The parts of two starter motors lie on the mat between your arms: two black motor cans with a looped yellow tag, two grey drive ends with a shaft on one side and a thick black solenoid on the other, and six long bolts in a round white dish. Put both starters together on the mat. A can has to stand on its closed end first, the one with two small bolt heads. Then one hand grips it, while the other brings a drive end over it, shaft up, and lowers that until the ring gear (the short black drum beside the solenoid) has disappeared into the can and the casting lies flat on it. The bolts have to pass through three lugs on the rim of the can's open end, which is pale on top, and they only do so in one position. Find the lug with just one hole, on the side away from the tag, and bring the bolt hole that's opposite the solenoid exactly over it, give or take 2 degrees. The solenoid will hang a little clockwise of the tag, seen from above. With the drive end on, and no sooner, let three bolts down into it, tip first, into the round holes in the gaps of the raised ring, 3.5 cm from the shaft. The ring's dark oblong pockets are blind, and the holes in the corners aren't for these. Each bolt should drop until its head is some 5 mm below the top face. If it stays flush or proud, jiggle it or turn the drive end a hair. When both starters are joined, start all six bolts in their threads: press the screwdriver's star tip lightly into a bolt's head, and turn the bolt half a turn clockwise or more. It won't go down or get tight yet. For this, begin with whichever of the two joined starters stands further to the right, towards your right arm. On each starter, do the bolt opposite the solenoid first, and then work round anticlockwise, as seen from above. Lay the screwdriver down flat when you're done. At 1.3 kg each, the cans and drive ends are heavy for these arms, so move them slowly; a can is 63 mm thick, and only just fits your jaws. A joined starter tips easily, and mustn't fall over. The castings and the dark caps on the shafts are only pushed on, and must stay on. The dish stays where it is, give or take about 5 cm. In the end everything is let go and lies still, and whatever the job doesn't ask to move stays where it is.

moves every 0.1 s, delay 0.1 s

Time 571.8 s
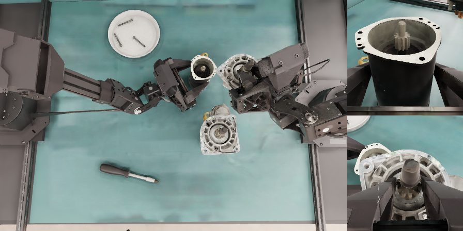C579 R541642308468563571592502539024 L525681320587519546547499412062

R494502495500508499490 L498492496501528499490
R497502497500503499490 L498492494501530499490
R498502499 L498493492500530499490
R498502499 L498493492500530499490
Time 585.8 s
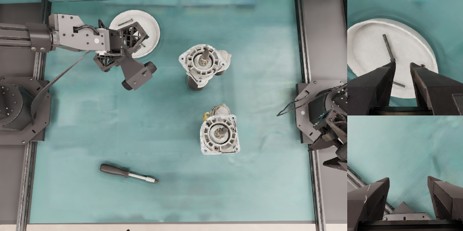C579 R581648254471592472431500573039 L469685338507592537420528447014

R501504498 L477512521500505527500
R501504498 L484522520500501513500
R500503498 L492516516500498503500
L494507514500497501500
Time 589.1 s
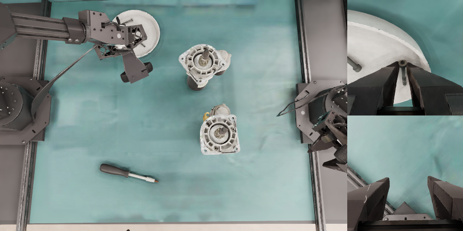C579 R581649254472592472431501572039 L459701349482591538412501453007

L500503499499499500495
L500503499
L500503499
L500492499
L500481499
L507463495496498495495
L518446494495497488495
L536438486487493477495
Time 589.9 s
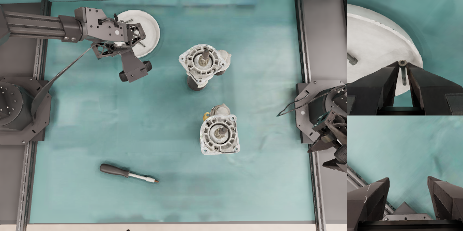C579 R581649254472592472431501572039 L458695347481592534412500452006

L548437478480490469495
L555435473472488466495
L556434471468488466495
L556433471467489466495
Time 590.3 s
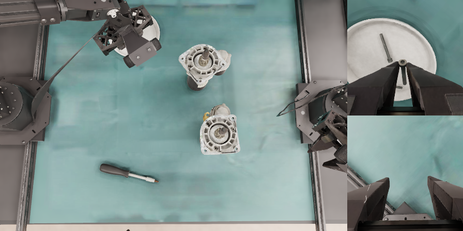C579 R581649254472592472431501572039 L473678338509599507421511440006

L557431471468491464495
L558429471470490463495
L558428471470489463495
L556427471468492465495
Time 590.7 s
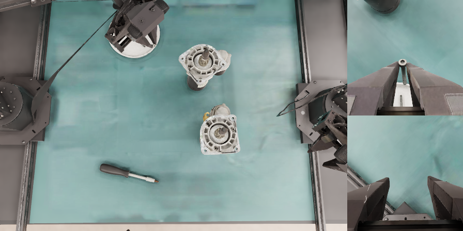C579 R581649254472592472431501572039 L492660326546585474435512425006

L553427472466495467495
L542449480471498474495
L533473487476499481495
L520494494486500489495
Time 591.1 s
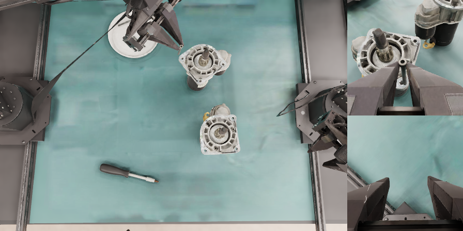C579 R581649254472592472431501572039 L509642316571552452443503418007

L512505497493500494495
L506503498498500497495
L503500498
L503494497
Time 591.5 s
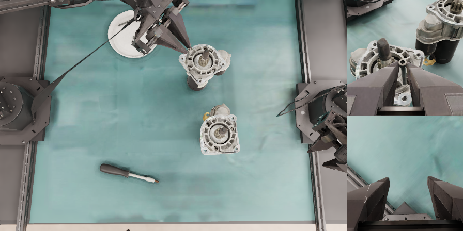C579 R581649254472592472431501572039 L512644316574544449443499418007

L502494497
L502494497
L503494497
L502495498
L501496498
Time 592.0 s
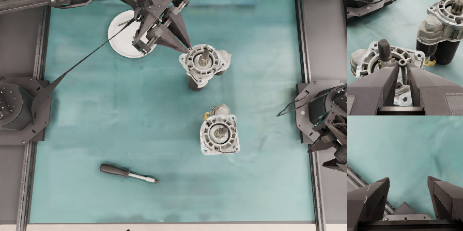C579 R581649254472592472431501572039 L513644316574544449444499417007

L501496498
L501497499
L501497498
L501497499
L501497499
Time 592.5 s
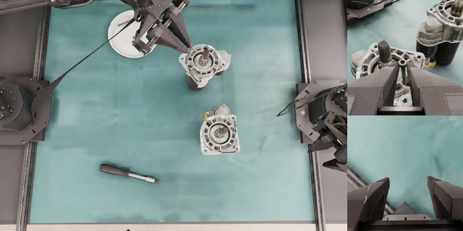C579 R581649254472592472431501572039 L513644315574543448443499418007

L501497500
L500498500
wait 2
L501501497501500500495
L502502495503500499495
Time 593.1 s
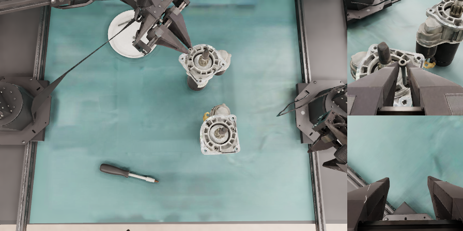C579 R581649254472592472431501572039 L513643315574543448443499418007

L503504493504500499495
L502505492503500500495
L499508495
L498510498
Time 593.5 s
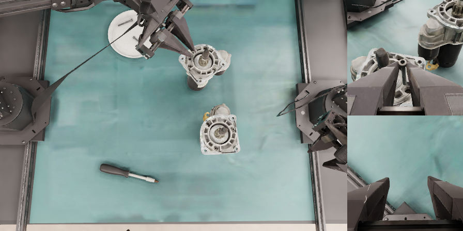C579 R581649254472592472431501572039 L515644313575544450443503418007

L497509500
L497508500
L497507500
L497507500
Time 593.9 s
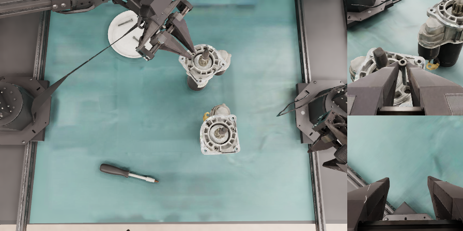C579 R581649254472592472431501572039 L515644313575544450443504418007

L497507500
L497507500
L498505500
L499503501
L499502501
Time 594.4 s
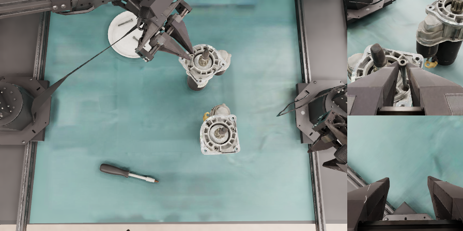C579 R581649254472592472431501572039 L514646313574544450443503418007

hold
hold
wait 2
L500503501
L500506500
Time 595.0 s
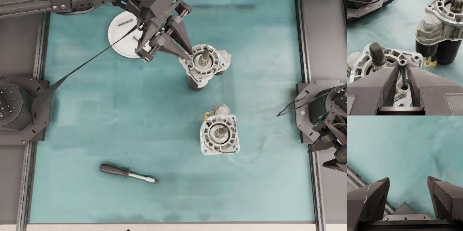C579 R581649254472592472431501572039 L514646313574544450443503418007

L500511501
L500515502
L501519501
L500521501
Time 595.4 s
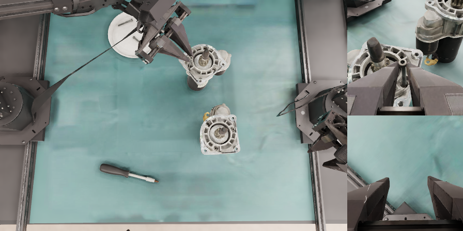C579 R581649254472592472431501572039 L514649313574544450443504418007

L500515501
L500510501
L500504501
L500504500
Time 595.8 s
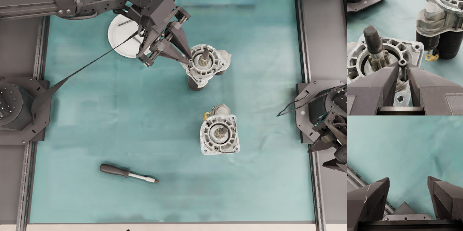C579 R581649254472592472431501572039 L514653313574544450443503418007

L500502501
hold
hold
hold
hold
L499500501
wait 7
L500500500500500500514
L499500500500500500511
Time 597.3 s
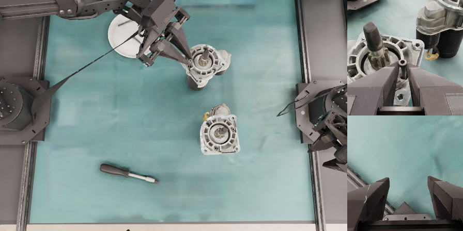C579 R581649254472592472431501572039 L514654313574544450443503418007

L500500500500500500508
hold
hold
hold
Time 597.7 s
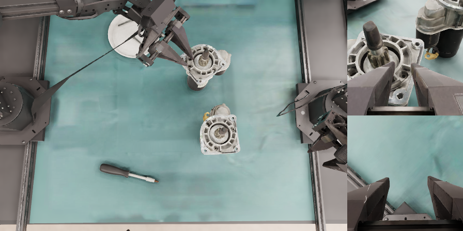C579 R581649254472592472431501572039 L514654313574544450443503418016

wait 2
L494490504
L489482508
L481478516497494506500
L476476520494488511500
L476490522488478520505
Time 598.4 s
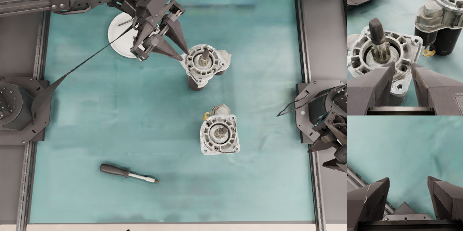C579 R581649254472592472431501572039 L510650316574547451446496416016

L477506522482470526505
L479517523479465528507
L480520523479464528500
L479520525478464527505
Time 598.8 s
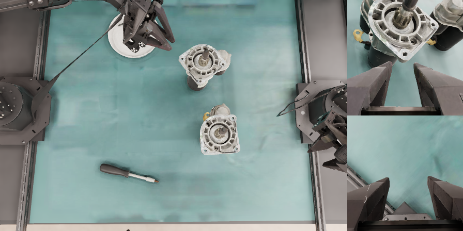C579 R581649254472592472431501572039 L502653324572560465487462408023

L478520525478464526500
L476521527479462526500
L474522528480462526500
L473524527482460523500
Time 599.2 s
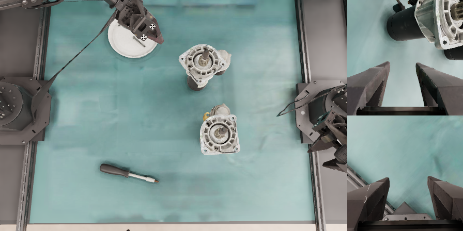C579 R581649254472592472431501572039 L493661332562575476544442432026

L473525528484458521500
L474526527485457519494
L474525526486456517494
L475525526485456517495
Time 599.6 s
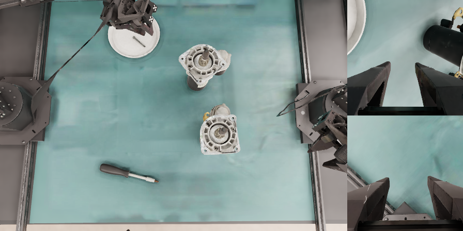C579 R581649254472592472431501572039 L484669340551585487584448483023

L477526526484456518500
L476526527483458521500
L477523528483459523500
L477524529484462525500
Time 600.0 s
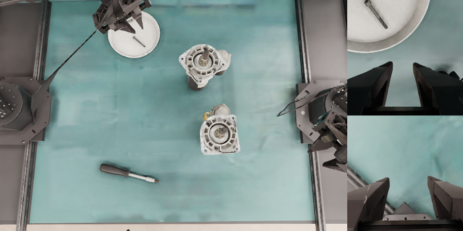C579 R581649254472592472431501572039 L475678347535593491586472543020

L476529527485464526500
L484533517491478518500
L492535507497491510500
L499523502500499504500
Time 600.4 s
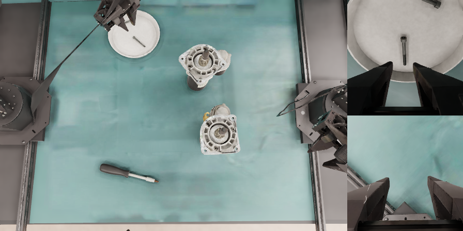C579 R581649254472592472431501572039 L468688353515598484566502575020

L500512500
L499505499
L499503499
L499504499
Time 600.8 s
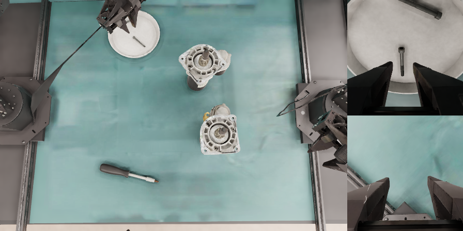C579 R581649254472592472431501572039 L468691354514598484565503576020

L499504499
L499503499
L500502499
L501501499
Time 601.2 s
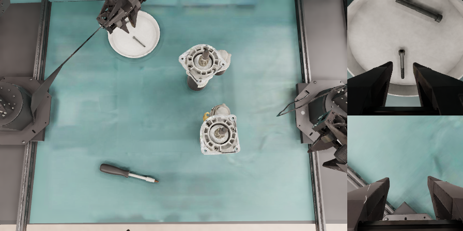C579 R581649254472592472431501572039 L467692354513598485565503576020

hold
hold
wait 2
L502508498
L503516495501499499500
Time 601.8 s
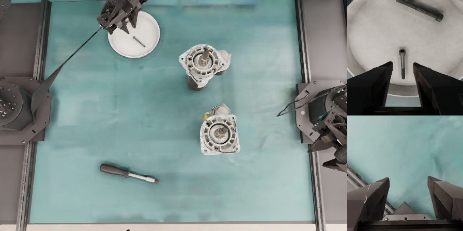C579 R581649254472592472431501572039 L467692354512598484566504575020

L503521494
L504521494
L503517496
L502513498
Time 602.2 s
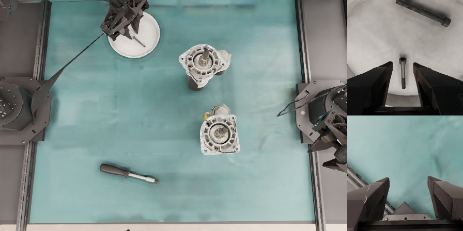C579 R581649254472592472431501572039 L469699352513598486565502576020

L501507499
L500504499
hold
hold
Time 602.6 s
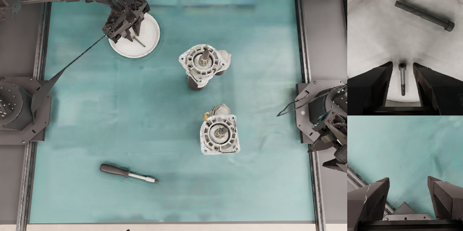C579 R581649254472592472431501572039 L469701352513598486565502576020

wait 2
L500501499500500500480
L499501499499500500480
L499501499500500500491
L499501499500500501495
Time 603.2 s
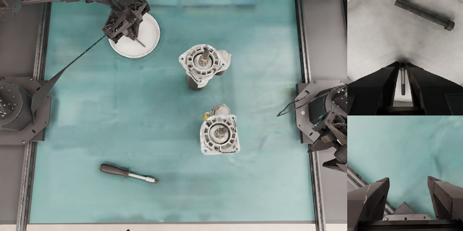C579 R581649254472592472431501572039 L469701352514598486565502576007

L500500500500500500495
L500501499500500500495
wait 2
L500489500
L500477500
L504463497502508495495
L513449497505516488495
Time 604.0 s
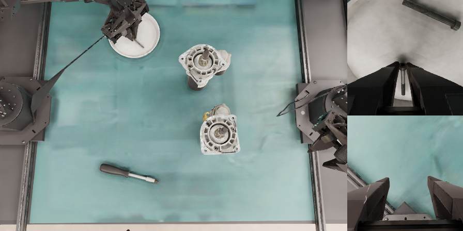C579 R581649254472592472431501572039 L468699350512598484566504575007

L521449495510528479495
L526454493513536474495
L527459491515540472495
L526461491516540472495
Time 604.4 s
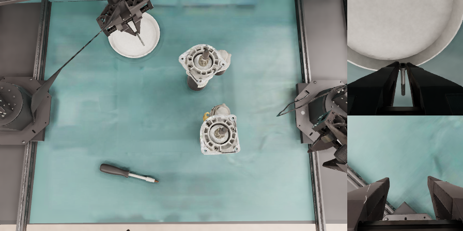C579 R581649254472592472431501572039 L474686348528595486587481545007

L526460491516539473495
L526459491516539473495
L527457491516539472495
L527455491515539471495
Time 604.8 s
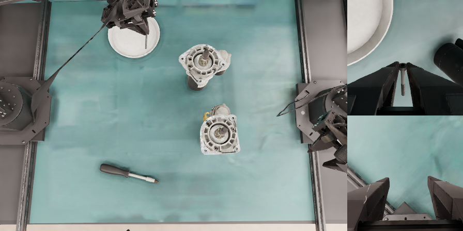C579 R581649254472592472431501572039 L484676343548586481586450490007

L528453494517537469495
L528451496518535467495
L528453496520532465495
L528456496521530464495
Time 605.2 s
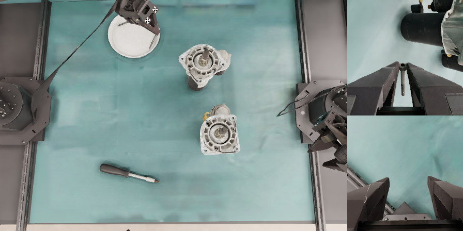C579 R581649254472592472431501572039 L493664338563571468547433443007

L527458495522529463495
L525459495522528463495
L524459495522527461495
L522459495522527460495
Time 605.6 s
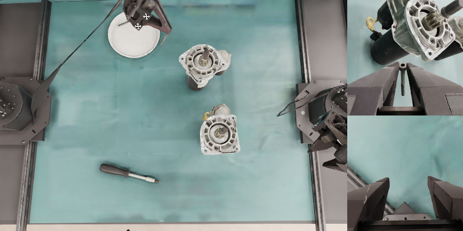C579 R581649254472592472431501572039 L502653333574552456491444418007

L523461495522525459495
L524463495521523458495
L527476497517516466495
L531487498513509474495
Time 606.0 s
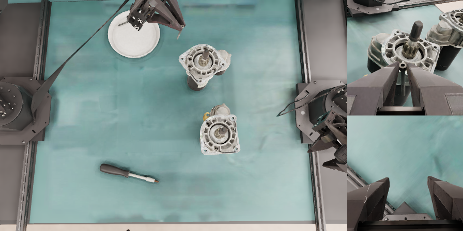C579 R581649254472592472431501572039 L510644331577530443447481418007

L523491499507504485495
L512489500503501491495
L505486503501500495495
L503486504501499496495
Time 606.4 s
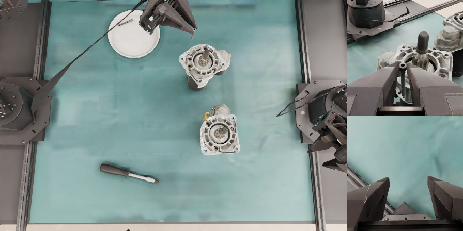C579 R581649254472592472431501572039 L516645329577523440440495420007

L502486504501499496495
L502486504501500496495
L501488503501500496495
L501492502
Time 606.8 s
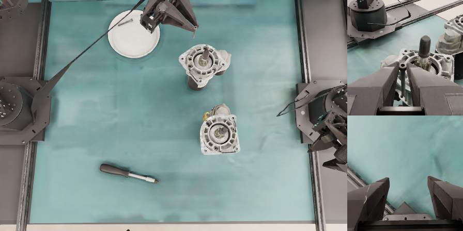C579 R581649254472592472431501572039 L517643330577522441440497420007

L500495501
L500497500
L500498500
L500498500
L500498500
L500498500
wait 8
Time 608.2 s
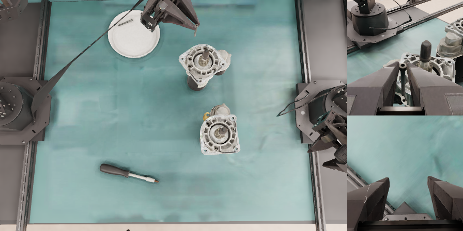C579 R581649254472592472431501572039 L517641330578521441440499420007

L507501495500500501495
L515500489
L520502484500500502495
L523504480
L516507486499501503495
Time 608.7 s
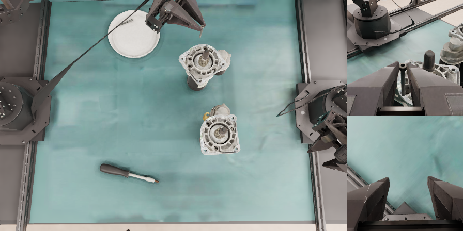C579 R581649254472592472431501572039 L522639327578521442440500420007

L509509493499500503495
L504510500
L502510501
L502510501
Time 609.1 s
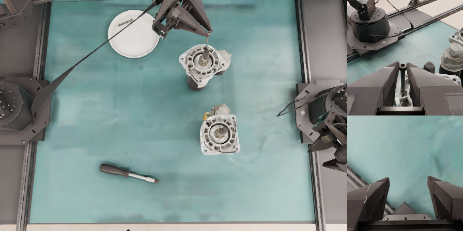C579 R581649254472592472431501572039 L524639324578522442440501420007

L501509500498500502495
L501508500
L501504500
L500503501
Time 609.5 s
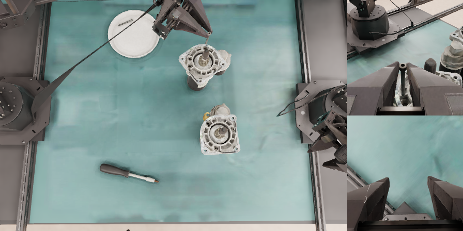C579 R581649254472592472431501572039 L525641325578523442440499420007

hold
hold
hold
L500503498
L500507497
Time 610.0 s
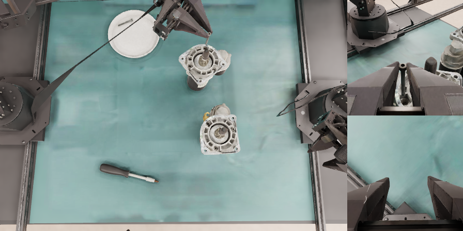C579 R581649254472592472431501572039 L525641325578522441440498420007

L500507498
L500506498
L499504497
L499504497
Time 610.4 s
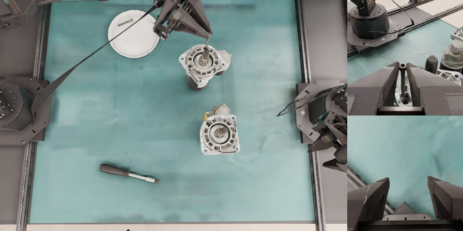C579 R581649254472592472431501572039 L525642325578522442440498420007

L499503498
L500502498
L500505498
L500509499
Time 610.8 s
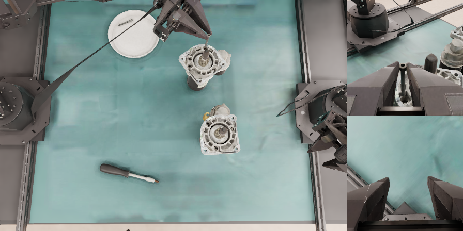C579 R581649254472592472431501572039 L525643325578522442440498420007

L500508499
L500504500
hold
hold
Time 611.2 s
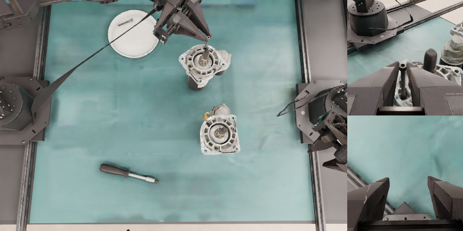C579 R581649254472592472431501572039 L525645324578522441440498420007

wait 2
L500503500
L500506500
L500509499
L500510500
L500512500
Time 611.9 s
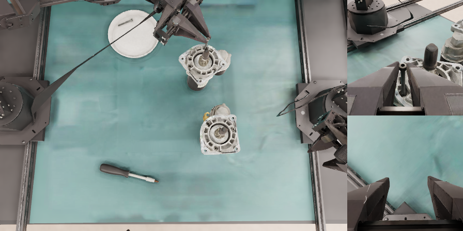C579 R581649254472592472431501572039 L525647324578522441440498420007

L500514499
L500509500
L500504499
hold
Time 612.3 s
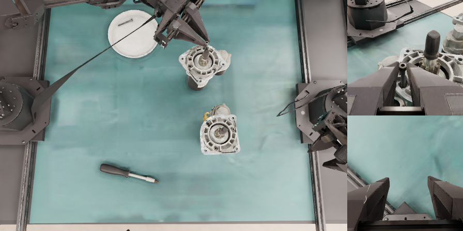C579 R581649254472592472431501572039 L525651324578522441440498420007

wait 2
L500501500500501500514
L500501500500501500511
L500499500500500500508
L500497500
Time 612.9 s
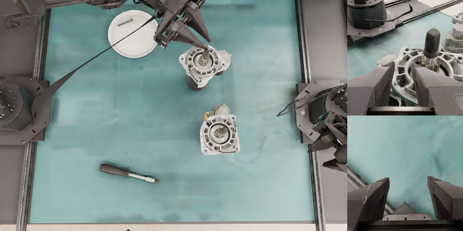C579 R581649254472592472431501572039 L525652324578522441440497420016

L500498500
L500497500
L500497500
L500498500
L493490506
L486482511
L476479519492495508500
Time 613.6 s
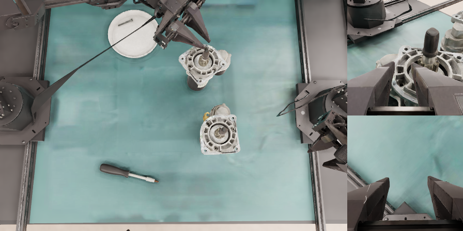C579 R581649254472592472431501572039 L524651324577523440439497421016

L468484528483488517500
L466497529475481526505
L468508525470477531505
L470515520467474532506
